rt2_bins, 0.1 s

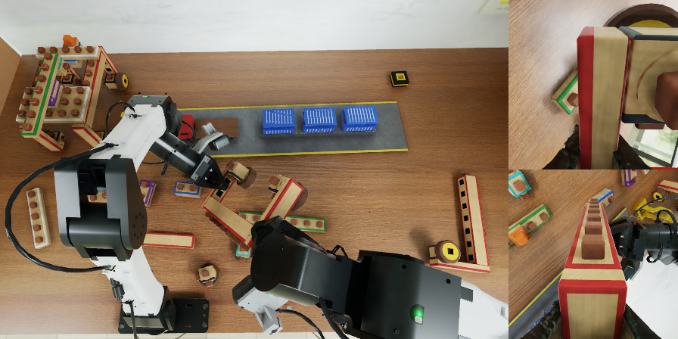R 138 26 293, 46 45 -77, 36 69 62, 31. L 282 119 113, -35 -71 -61, -43 -46 78, 15. Camera 60 36 785, 36 1 -93, 0 -100 -1

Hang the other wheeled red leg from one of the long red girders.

0 128 128 128 128 128 128 255 128 128 128 128 128 128 255
